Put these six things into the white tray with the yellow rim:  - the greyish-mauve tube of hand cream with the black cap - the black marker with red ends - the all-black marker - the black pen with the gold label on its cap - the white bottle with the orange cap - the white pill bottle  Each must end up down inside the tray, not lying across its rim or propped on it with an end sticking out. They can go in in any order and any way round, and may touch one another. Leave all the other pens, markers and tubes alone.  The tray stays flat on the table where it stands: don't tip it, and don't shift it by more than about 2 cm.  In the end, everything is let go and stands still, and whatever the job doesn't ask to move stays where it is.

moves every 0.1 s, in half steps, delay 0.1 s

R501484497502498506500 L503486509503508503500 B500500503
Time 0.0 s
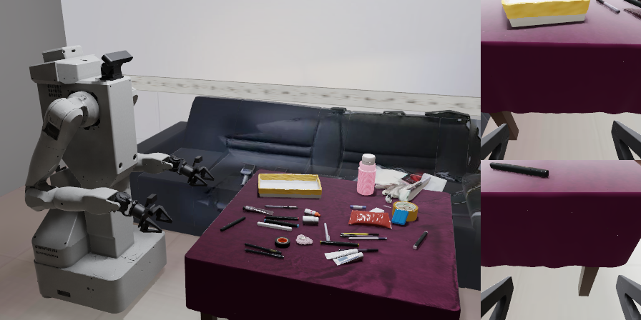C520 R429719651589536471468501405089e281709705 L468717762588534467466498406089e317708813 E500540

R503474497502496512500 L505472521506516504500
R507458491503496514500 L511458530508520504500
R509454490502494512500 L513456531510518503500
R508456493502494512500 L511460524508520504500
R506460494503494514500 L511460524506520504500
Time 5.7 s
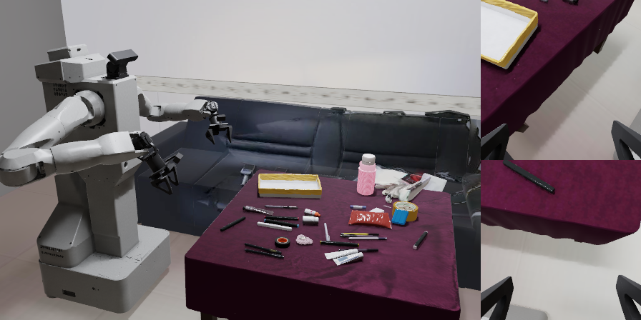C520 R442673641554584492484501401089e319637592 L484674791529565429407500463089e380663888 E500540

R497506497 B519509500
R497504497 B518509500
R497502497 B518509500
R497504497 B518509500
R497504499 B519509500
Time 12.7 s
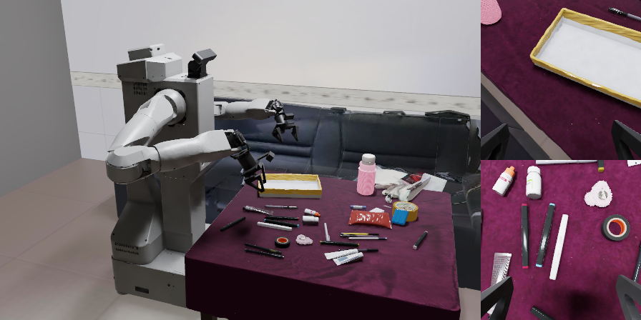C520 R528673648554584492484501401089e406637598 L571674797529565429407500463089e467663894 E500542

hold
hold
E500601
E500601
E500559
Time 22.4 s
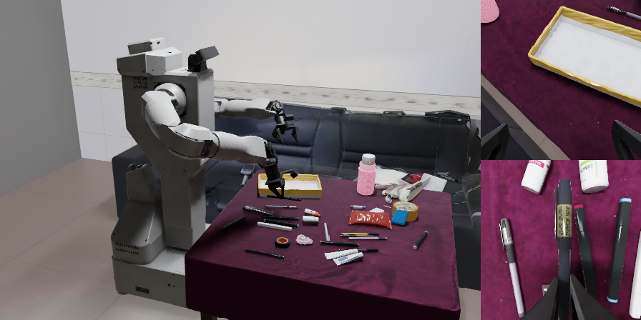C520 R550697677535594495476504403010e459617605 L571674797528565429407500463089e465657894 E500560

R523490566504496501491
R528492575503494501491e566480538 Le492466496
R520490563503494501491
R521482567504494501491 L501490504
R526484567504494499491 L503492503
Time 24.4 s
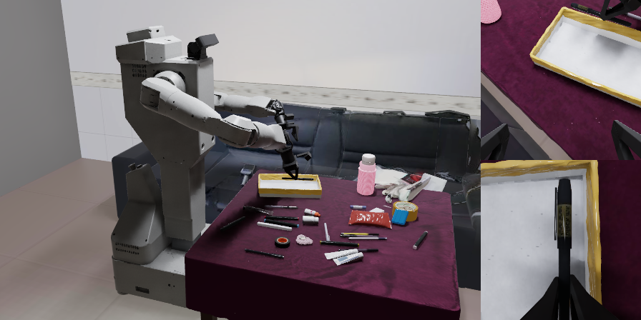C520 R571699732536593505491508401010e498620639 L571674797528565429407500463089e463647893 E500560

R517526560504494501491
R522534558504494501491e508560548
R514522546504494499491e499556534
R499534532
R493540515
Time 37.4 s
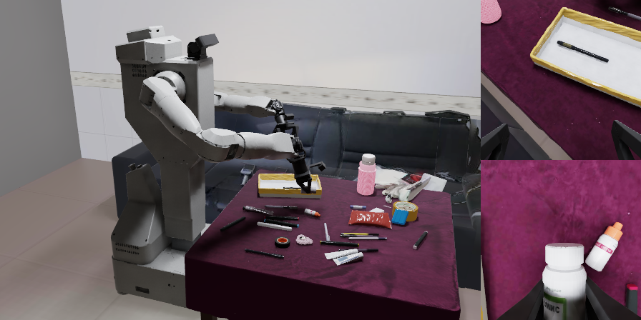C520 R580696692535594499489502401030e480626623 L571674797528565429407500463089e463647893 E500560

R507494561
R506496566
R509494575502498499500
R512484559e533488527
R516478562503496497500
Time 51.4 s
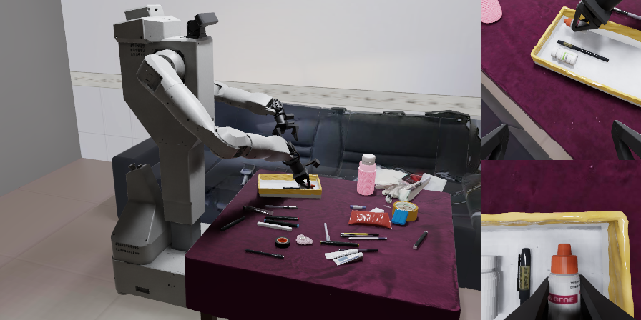C520 R586711731551586506493511401024e486633653 L571674798528565429407500463089e461629890 E500560

R498516505
R501512504
R503510503e491514512
R501506504501500497514e491512510
R498504505502500499512
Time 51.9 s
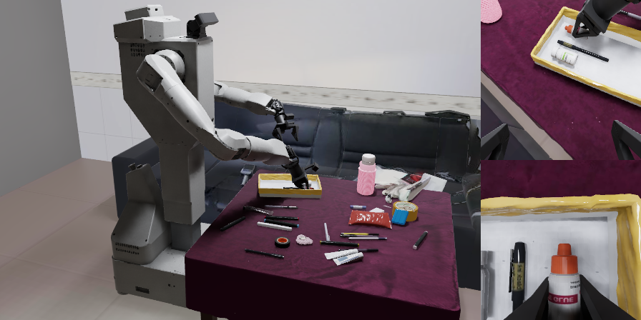C520 R586715731551586506493511401027e485635655 L571674798528565429407500463089e461629890 E500560

R498502505501500502509
hold
R501498504
hold
hold
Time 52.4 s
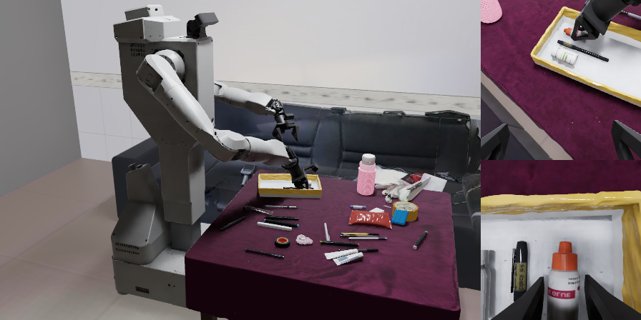C520 R586715732551586506493511401035e484635654 L571674798528565429407500463089e461629890 E500560

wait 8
R497460499
R497422499
R474406481502490499500
R460406446499484496500
R447444421496484499500
R443476416492486503500
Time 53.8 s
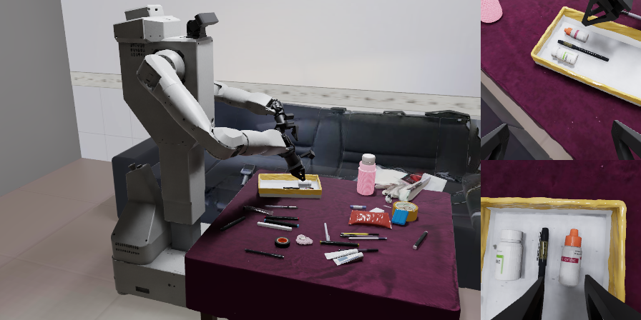C520 R578697728550586511502511401035e481631644 L571674798529565430407500462089e461629890 E500560

R442490431494484502500
R456494460498488501500e460490457
R462492463498488501500e459492461
R456492458498486501500
R441494453499484503500
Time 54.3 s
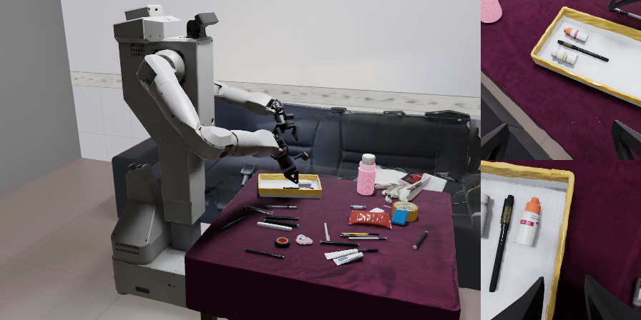C520 R567696717547587515514509401035e471626630 L571674798529565429407500462089e461629890 E500560

R459500449496492501500
R463500447496490501500e451490464
R457494449496486499500e446488461
R444494450498484501500
R454504459497490503500
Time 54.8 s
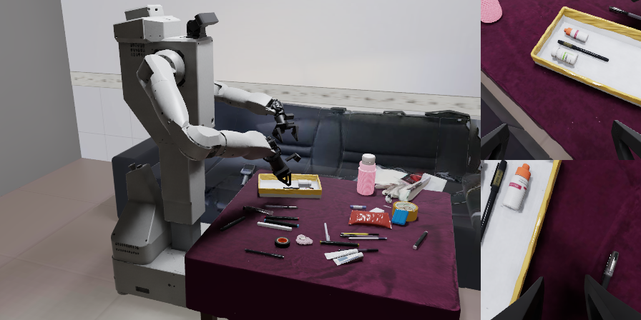C520 R556695706545587518526507404035e460622620 L571674798529565429407500462089e461629890 E500560

R455506450495490504500
R454496448496486501500
R446490449498484501500e438474462
R464494451496492499500e450484473
R459500451496492501500
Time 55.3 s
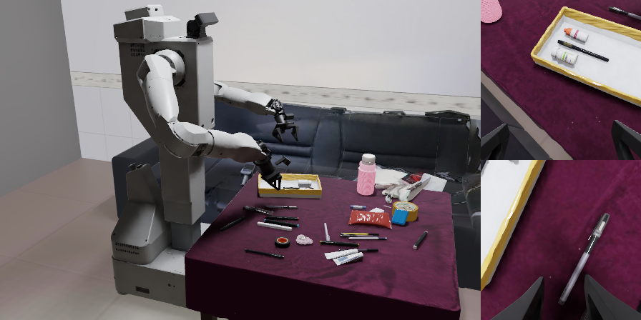C520 R545696694542589519534504406035e448616612 L571674798529565429407500462089e461629890 E500560

R446502455497486503500
R439498452497484503500
R462494452496490499500
R467492448496490499500e448480480
R458492447496486499500e440478481
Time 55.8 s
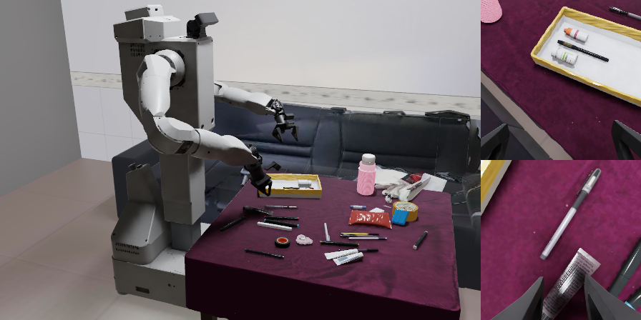C520 R534698684538590521545502411035e436610605 L571674798528565429407500463089e461629890 E500560

R444496448497486503500
R446508460498492505500
R454502454497492503500
R456494452496486499500
R450490448496484499500e434472487
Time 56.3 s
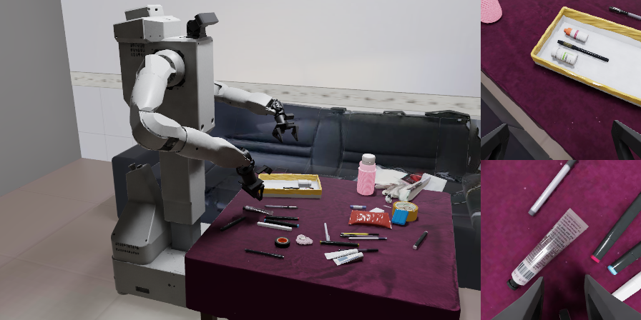C520 R522698675533591525556502417035e425605602 L571674798528565429407500463089e461629890 E500560

R465492453496490499500e444482492
R454502453497492503500
R435510453498486505500
R435502448497484503500
R463494456496492501500
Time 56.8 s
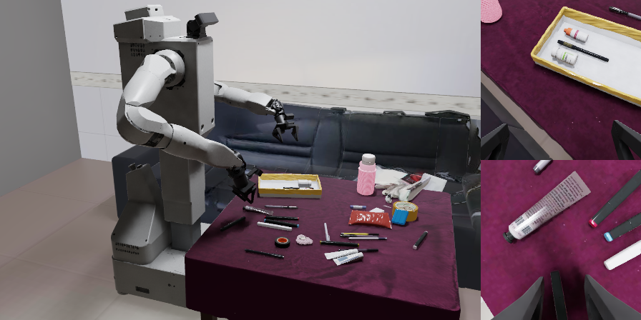C520 R510699664528592526566502425035e414599599 L571674798529565429407500462089e461629890 E500560

R466494452496492499496e453480497
R461494456497486499500e449480501
R444504456498484501500
R434516457498490507500
R457518466498494505500
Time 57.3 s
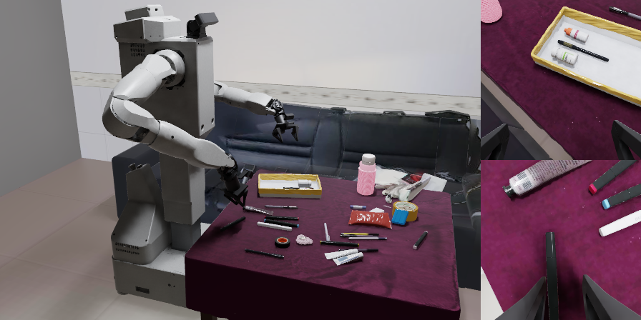C520 R500699654525593527573500431032e404594599 L571674798529565429407500462089e461629890 E500560

R478514474498494501500
R485514486499492498500
R485512488
R486512490498496501500
R485510488
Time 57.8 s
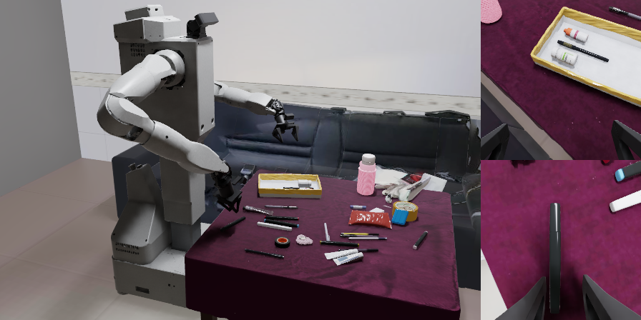C520 R497702650525593527576499435032e401592599 L571674797528565429407500463089e461629890 E500560

R488508489499496503500
R487508492
R488508489500496500500e489504504
R489506493e489504504
R486508496
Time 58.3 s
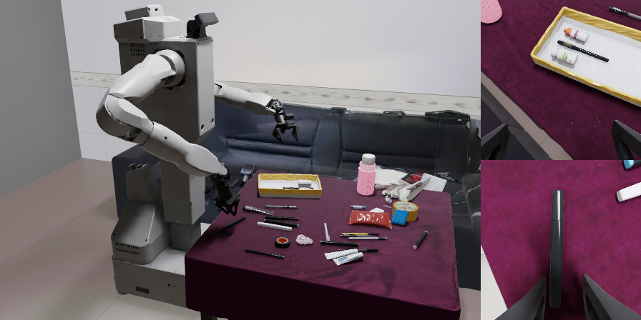C520 R497703648525593527577498436032e400593599 L571674797528565429407500463089e461629890 E500560

R485506499
R490502501
hold
hold
hold
hold
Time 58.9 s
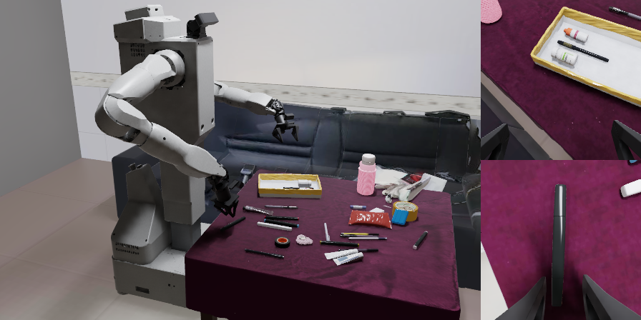C520 R495705648523593527577499436032e399593599 L571674797528565429407500463089e461629890 E500560

hold
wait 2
R507520514498502501500
R513536525499504503500
R518542532501506502500
R513536538
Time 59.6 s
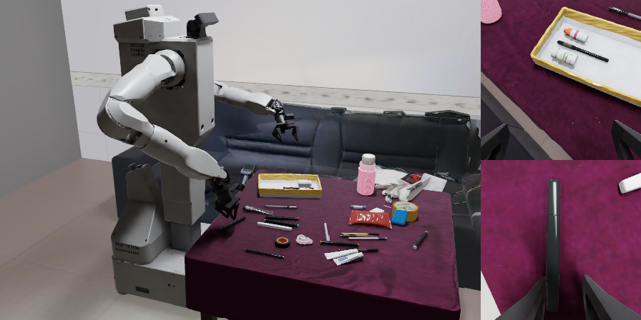C520 R497710650524594525576498435032e401596600 L571674797528565429407500463089e461629890 E500560

R507522521
R503520509
R504518499
R503520501
R502518506
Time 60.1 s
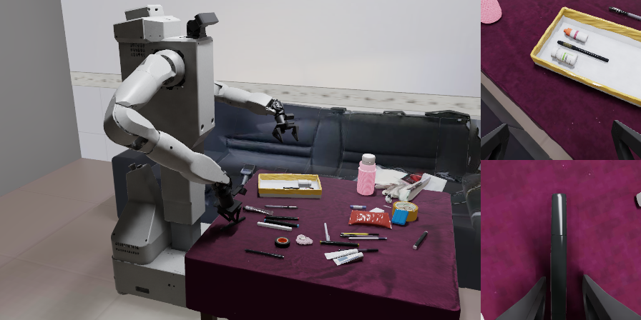C520 R498715652524594525575499434032e405601600 L571674797528565429407500463089e461629890 E500560

R503516509
R505514507
R503508503
R501508504
R501508504
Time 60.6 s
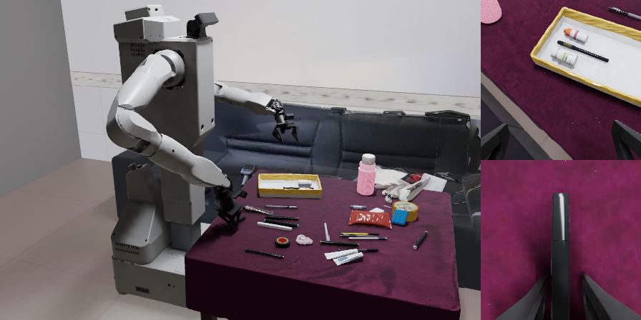C520 R498718653523594525575499434032e406603601 L571674797528565429407500463089e461629890 E500560

R501506502500502500468
R501502502500502500468
R504500499497500499482
R503502497497500499488
R505502496497500497488
